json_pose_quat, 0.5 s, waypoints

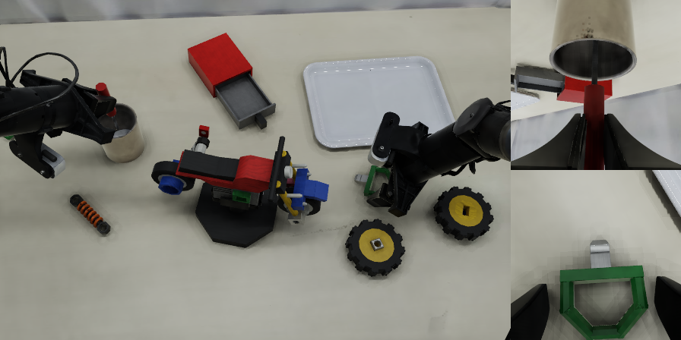R 350 -232 25, 15 35 -93, 92 -40 -1, 74. L 434 211 137, 57 -49 -66, 65 76 0, 15. Camera -6 20 737, 47 -5 -88, -4 -100 4
{"right": {"position": [0.350, -0.232, 0.025], "rotation": [0.108, -0.821, -0.537, -0.160], "gripper": 0.074}, "left": {"position": [0.434, 0.211, 0.137], "rotation": [0.389, 0.315, 0.854, -0.144], "gripper": 0.015}}

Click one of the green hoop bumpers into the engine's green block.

{"right": {"position": [0.354, -0.230, 0.021], "rotation": [0.105, -0.819, -0.540, -0.165]}, "left": {"position": [0.433, 0.213, 0.113], "rotation": [0.388, 0.315, 0.855, -0.138], "gripper": 0.000}}
